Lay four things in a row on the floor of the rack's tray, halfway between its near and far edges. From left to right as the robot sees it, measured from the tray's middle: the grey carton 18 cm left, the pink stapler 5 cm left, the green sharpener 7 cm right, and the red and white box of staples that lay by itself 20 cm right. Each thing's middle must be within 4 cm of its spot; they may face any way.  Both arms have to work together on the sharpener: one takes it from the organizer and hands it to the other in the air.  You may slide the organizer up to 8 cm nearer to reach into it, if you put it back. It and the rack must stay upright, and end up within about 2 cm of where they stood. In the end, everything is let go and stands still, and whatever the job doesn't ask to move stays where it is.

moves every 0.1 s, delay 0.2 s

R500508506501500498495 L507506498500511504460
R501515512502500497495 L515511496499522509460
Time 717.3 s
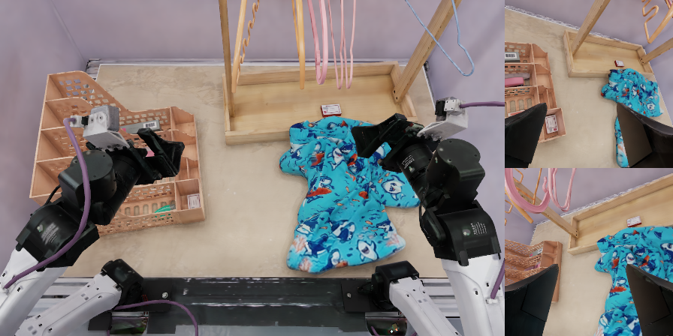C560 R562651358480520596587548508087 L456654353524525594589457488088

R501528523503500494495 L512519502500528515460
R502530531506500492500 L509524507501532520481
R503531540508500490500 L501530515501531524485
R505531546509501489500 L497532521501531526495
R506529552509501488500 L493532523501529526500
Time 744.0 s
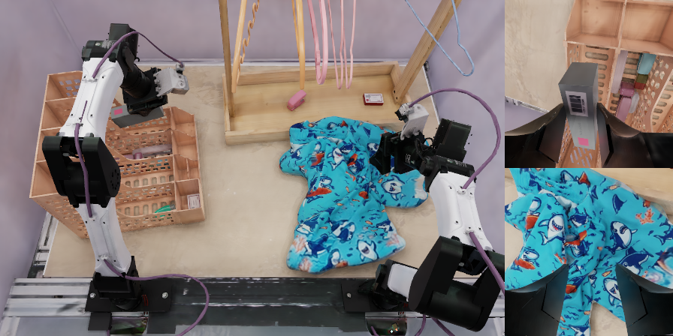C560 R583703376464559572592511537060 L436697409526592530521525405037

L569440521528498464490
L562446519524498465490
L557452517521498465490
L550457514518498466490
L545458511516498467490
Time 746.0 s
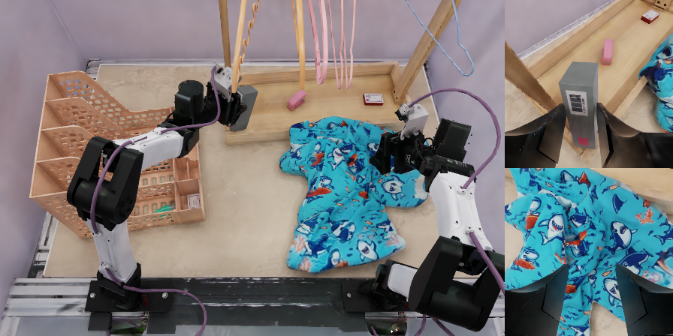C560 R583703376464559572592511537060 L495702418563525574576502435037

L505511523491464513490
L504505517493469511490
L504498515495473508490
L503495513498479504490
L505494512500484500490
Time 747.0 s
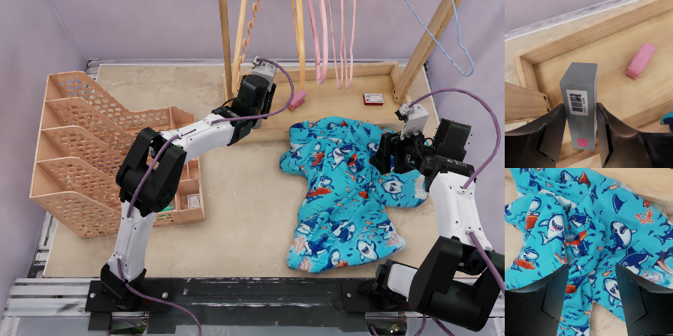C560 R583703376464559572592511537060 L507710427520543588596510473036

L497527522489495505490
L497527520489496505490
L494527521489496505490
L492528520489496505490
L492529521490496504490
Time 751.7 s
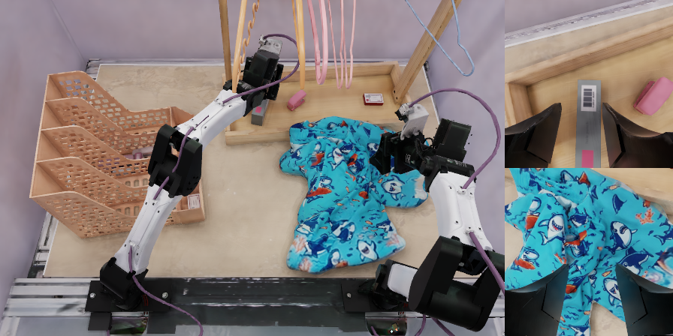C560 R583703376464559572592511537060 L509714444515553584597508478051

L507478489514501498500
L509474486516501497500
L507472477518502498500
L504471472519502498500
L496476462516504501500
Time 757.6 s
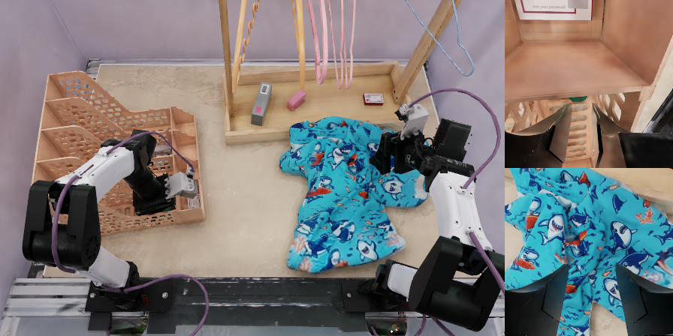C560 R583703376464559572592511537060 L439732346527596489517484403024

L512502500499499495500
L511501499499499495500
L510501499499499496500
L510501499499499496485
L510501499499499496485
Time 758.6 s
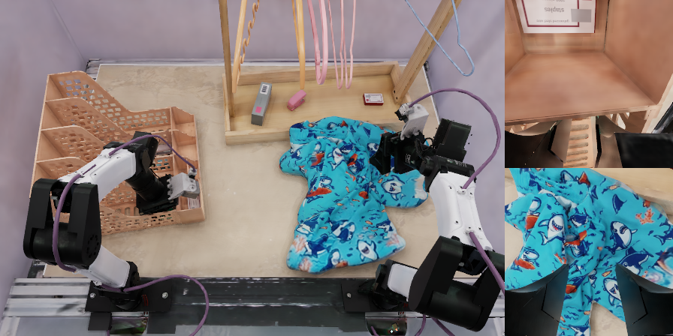C560 R583703376464559572592511537060 L441734347530595490517485403022

L503500500
L503500500
L503500499
L503500500
L503500499
L503500500
R496500497497501503500 L494483495495500499490
R491499493494503505500 L486467490491500500490
R485497488490505509500 L486448492491500500490
R481496484486507513500 L486434495492500500490
R478491481483509515500 L488428504497502501490
R477487480482510516500 L489425510501502501490
R475484478481511516500 L491433514505502501490
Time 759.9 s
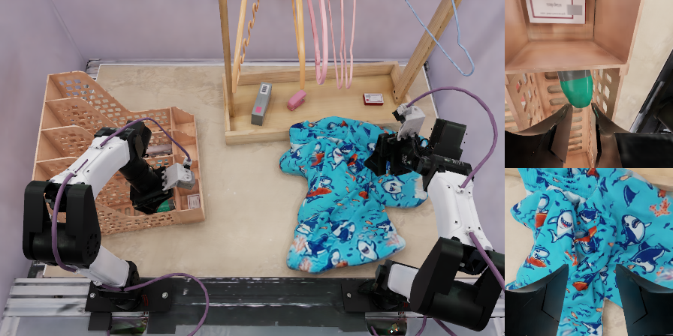C560 R579704373462563568592521533060 L440722347533593484518478404022

R473484477480511517500 L494444516508502501490
R473483477480511516500 L499459509507501499490
R473482478480511516500 L503468505508501497490
R474482478479510516500 L516475510515500491490
R474482479479510516500 L527478519522500486490
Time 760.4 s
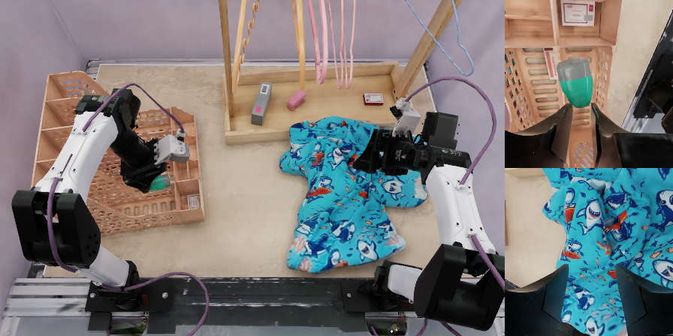C560 R570700368456569558589543518060 L441703353535593491517484403022

R474482479479510515500 L541478524530498479490
R472483479478509516500 L550481524532497476490
R472484480477509516500 L554479522533495473490
R472484481477508517500 L555473524535494472490
R471483482477508518500 L557467522534495470490
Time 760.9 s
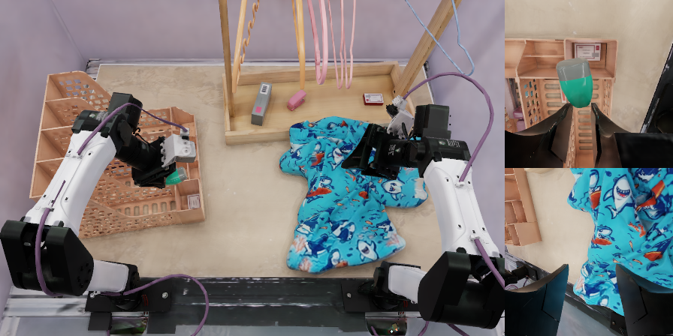C560 R561694362450572548582557499060 L453699355553584510516502401022

R470481481477507518500 L558463520534496469490
R469479482476507518500 L557459517533498469490
R469477482476506518500 L555457515532499469490
R469477482476506518500 L551453515533498470490
R470477481475506518500 L547450515534497471490
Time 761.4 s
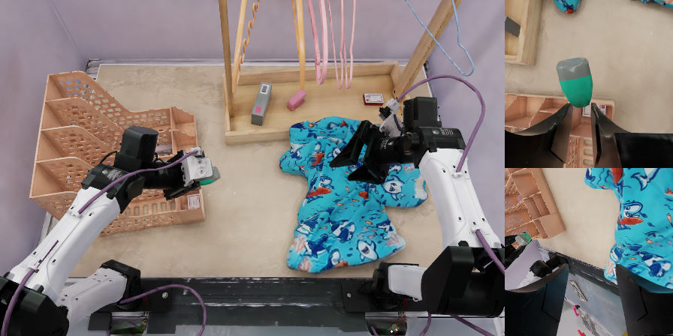C560 R552690358442574535571567478060 L474697353576557531520525405022

R470477481475506518500 L543448515534495471490
R470476482474505518500 L539444516534492471490
R470475482474505518500 L536442516532491469490
R471474483474505518500 L534440515529491468490
R472473484475504517500 L531440514527491468490
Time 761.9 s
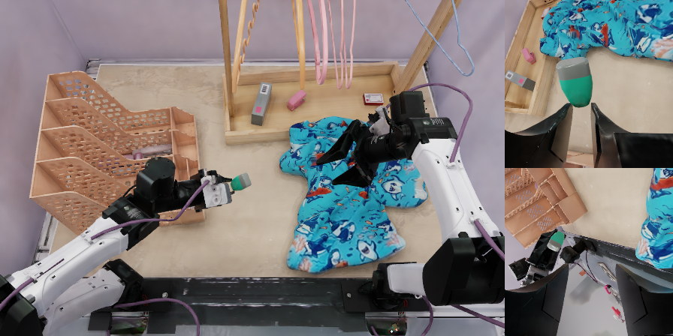C560 R543684354432570521558569457060 L493693348590526534520543412022

R474473485477503516500 L528438511526491468490
R477474486479502515500 L527441509525492469490
R479476486481502514500 L525445509523492470490
R483478488483502513500 L522463512517491478490
R484480489484501511500 L518479514512490486490
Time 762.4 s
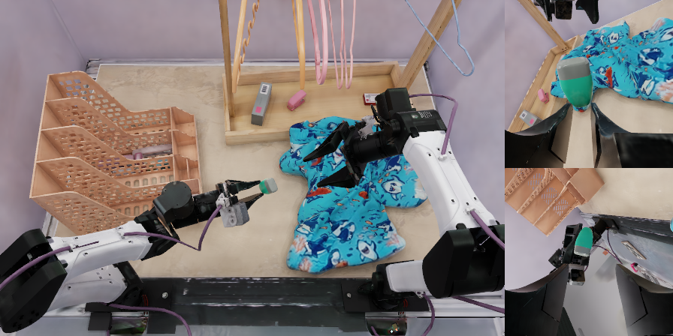C560 R534679350423563508547565440060 L509689344595499530526555420022

R489483492488501509500 L507476516510489488490
R493486493490500507500 L500471518509489489490
R496488494493500505500 L495465520509489488490
R497489494494500504500 L495465519508489489490
R497490494495500504500 L495468519508489490490
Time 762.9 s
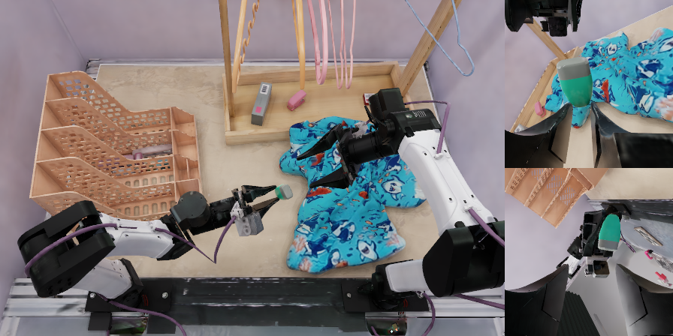C560 R530676349419558503542561433060 L517692343596493528527557422022

R497490494495500504500 L495471519507489491490
R498492495496499503500 L495473517506490492490
R498494496497499502500 L496477514505492493490
R499497497 L498482510503495495490
L499486506502497496490
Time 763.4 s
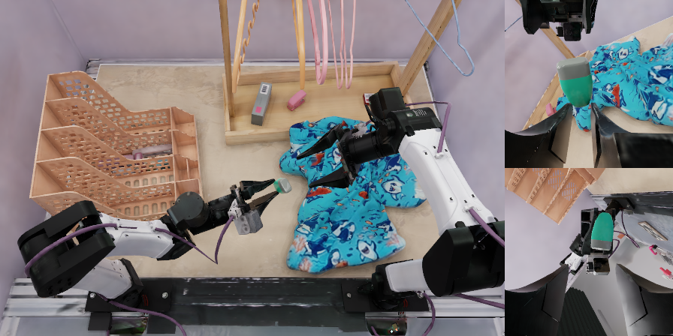C560 R530673348417556501540560430060 L516688345593487533534559427022

L500492502
L500498500
hold
L501502499
L501502499
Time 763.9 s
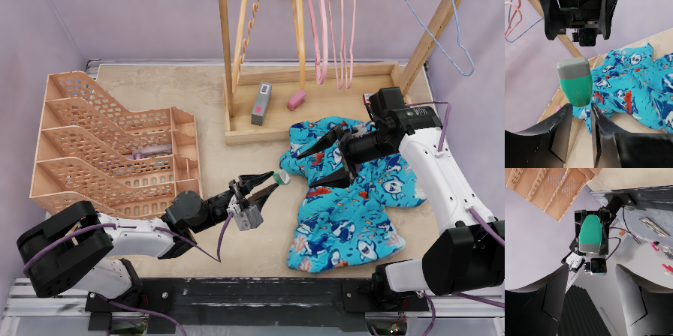C560 R529673347417555499539559429060 L515683347591481536540560430022

L501502499
L501502499
L501502499
L501502499
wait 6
R491505501
R481508501
R476511501
R477512502
R482511506502504499500
R484510507503505499500
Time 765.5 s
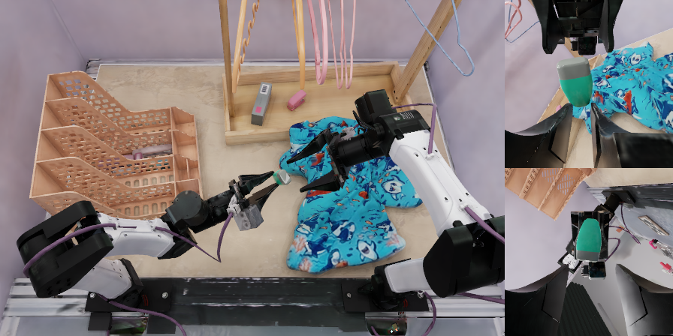C560 R523675345416555495542558430060 L515683347591482536540560430022

R490505507503505499500
R496501506503505499500
R500498506503504499500
R502498503503503499500
R502499502503503498462
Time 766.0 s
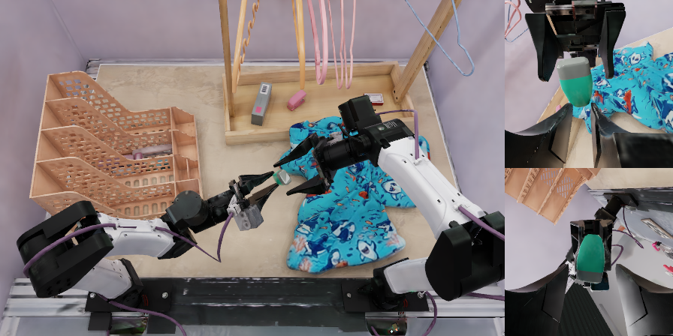C560 R518679346416555496541557429060 L515683347591482536540560430022

R502499502503503498462
R502499501502502499472
R502500501502501499488
R501501502501501499488 L499502500
R501501502501501499488 L499502500
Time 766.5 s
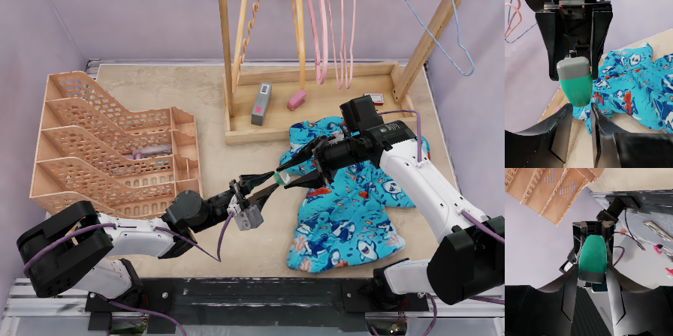C560 R518678346417555498540558429034 L516683347592481536539560430022

R501501502 L499502500
R501501502 L499502500
R501501502 L499502500
R501501502 L499502500
R501501502 L499502500
L499502500
L499502500
L499502500
L499502500
L499502500
L499502500
hold
L499502500
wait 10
L499501500500500501529
L499501500500500501529
L500500500500500500525
R497498494498497502490 L501495500
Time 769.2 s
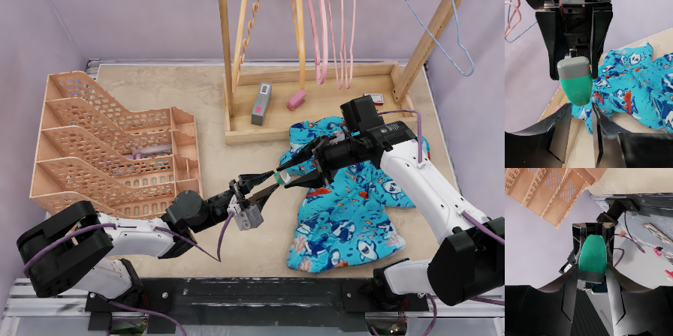C560 R519679347418557501540559430034 L515684347592483536539560430036

R496497491497497503490 L501493500
R496497491497497503490 L501494500
R496497492497497503490 L501494500
R506493488496496502490 L493493497
R516490484495495501490 L484493494
R524486490499496500490 L472495490501500500500
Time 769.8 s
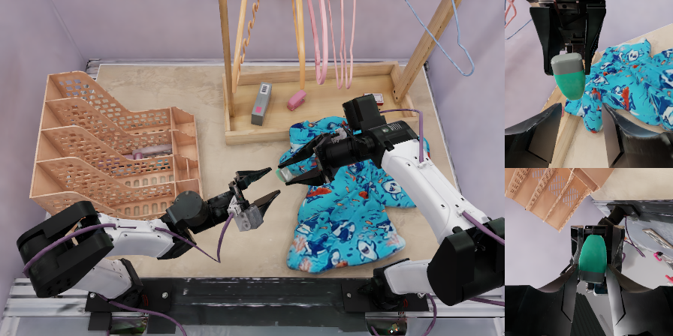C560 R519679348418557502539560430034 L515685347592484536539560429049

R529480500504498501490 L465501487
R527484507507500500490 L468504487498501503500
R523492509506501500490 L474508489498502503500
R520504519513502498490 L487513493497502504500
R518511530521503496490 L496518496496502505500
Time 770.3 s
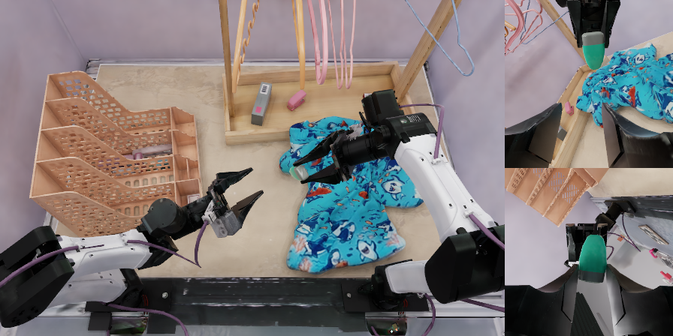C560 R528675348418557503540561432034 L504678343590477537543560433049

R521521544529505493490 L502520497495502506500
R525532554534507489490 L502517498495502505500
R530536561537508485490 L502515498496502505500
R533535566538509482490 L502513498496502504500
R534532571538508480490 L501511498497501503500
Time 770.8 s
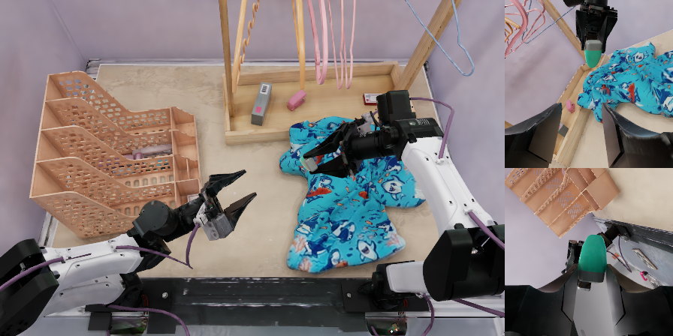C560 R534681358420557520539573444034 L501679342590478537542561433049

R535533575536507478490 L501508499
R536534578532506476490 L500505500
R537534580529505474490
R536529580527504473490
R536521583526503472490
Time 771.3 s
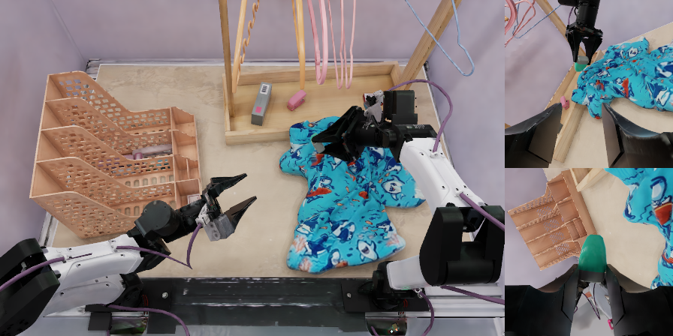C560 R543694379432558545550581471034 L502682342591482536540560430049

R536509590528501470490
R536502595528500468490
R537504594527500466490
R537509590525499465490
R536518580520499464490
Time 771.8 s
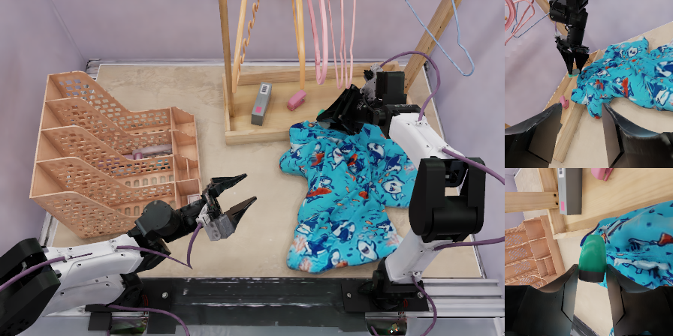C560 R550703405448562559572569490034 L502683342591482537539560430049

R536522573517498463490
R535527564513498463490
R534529556511498463490
R532534546507499464490
R531537538504500466490
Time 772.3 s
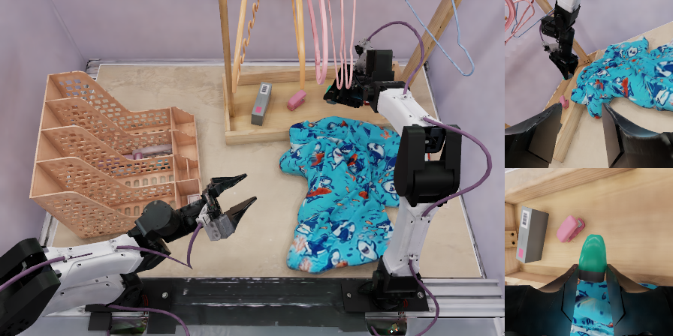C560 R560713431468565568592540505034 L502683342591483537539560430049

R526535530503500471490
R521532523501501476490
R518527517502502482490
R515521517504502486490
R513511515505502490490
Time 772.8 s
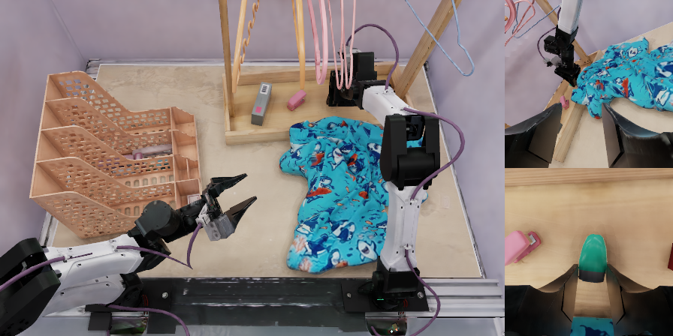C560 R565729439485573567599511511034 L502682342591482536540560430049

R511503515506503492490
R510502512504503494490
R508502511504503495490
R508503511504503495515
R507502511504503495515
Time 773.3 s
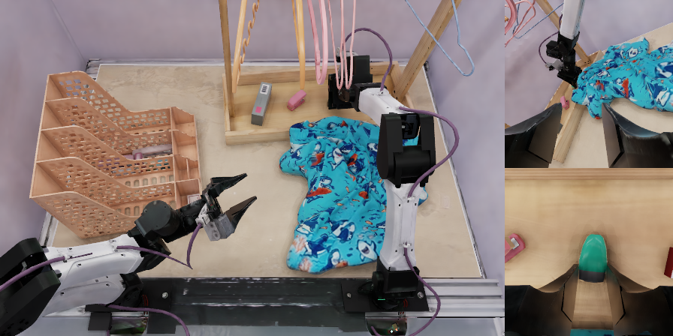C560 R566732440489573568599504512034 L502682342591482536540560430049

R507502509503503496514
R505500507502502497500
R503499505
R501499503
hold
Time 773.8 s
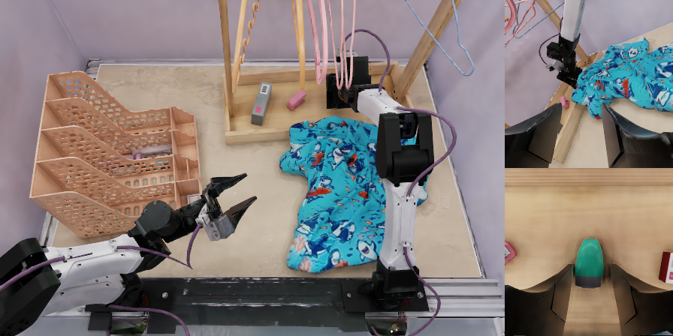C560 R568733443493571570600500510048 L502682342591482536540560430049

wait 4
R500488501502500501500
R499477502504500501500
R499466503508500501500
R498454505513500501500
R499440502519500502500
R499428497524500502500
R500423486525500503500
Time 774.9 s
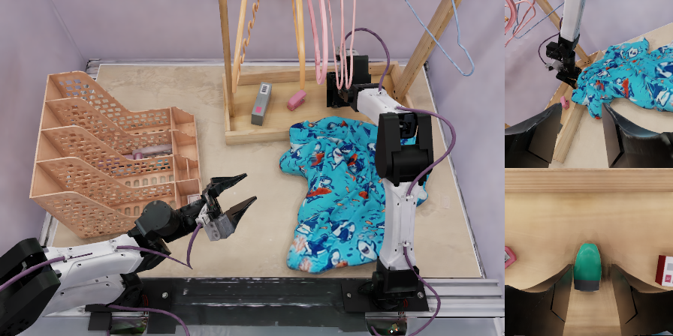C560 R568731444494569572600499509048 L502682342591482536540560430049

R499422480526500504500
R499433471524500504500
R499443466523500504500
R500459462520499503500
R501470459517499503500
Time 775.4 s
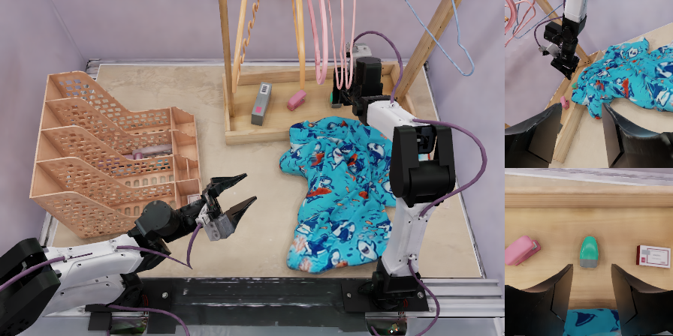C560 R569713435493552585600499509048 L502682342591482536540560430049

R501484460513499502500
R502493461509499501500
R501492475508499501500
R501489487506499501500
R501485496506500501500
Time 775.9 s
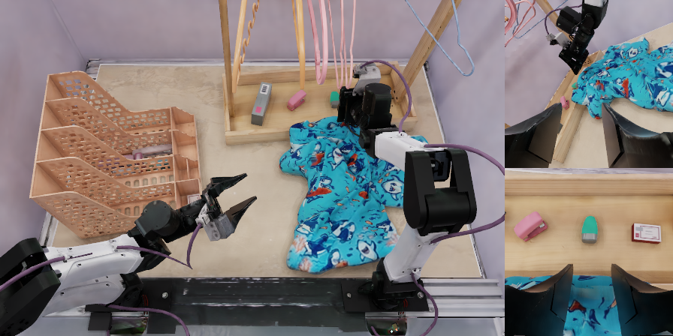C560 R570711420492543590600499509048 L502682342591482536540560430049

R500485497506500501500
R501486497505500501500
R500487496505499502500
R500488496504499502500
R500492497
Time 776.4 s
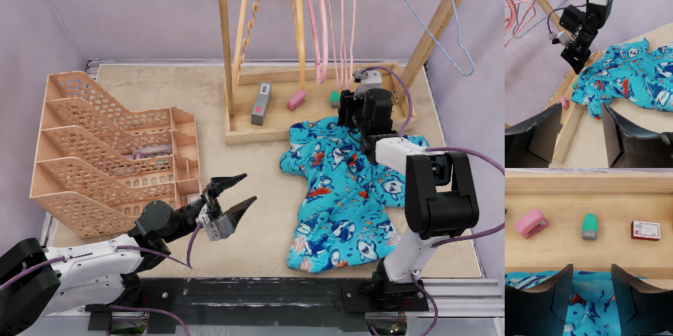C560 R570710418492540591600499509048 L502682342591482536540560430049

R501497499
R501502499
R500505498
R500505499
R499504499
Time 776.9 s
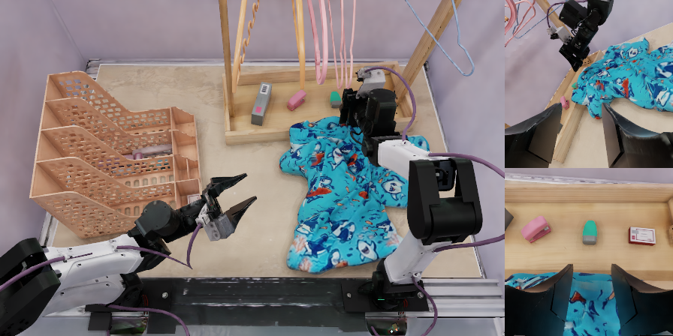C560 R570707418491536593600499509048 L502682342591482536540560430049

R499503500
R500503500
R500503500
R500503500
R500503500
R500503500
R500502500
R500502500
R500502500
R500502500
R500502500
R500502500
R500502500
R500502500
R500502500
R500502500
R500502500
R500502500
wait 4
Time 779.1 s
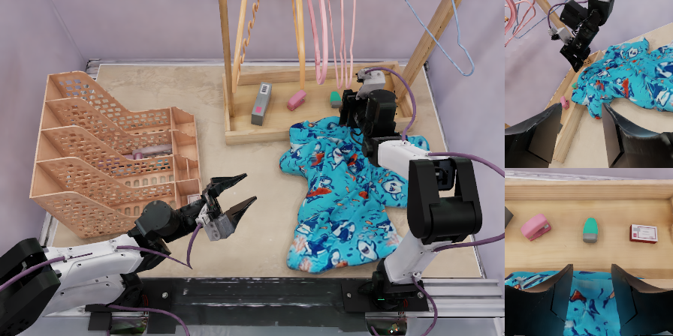C560 R570708418491537592600500510048 L502682342591482536540560430049

done
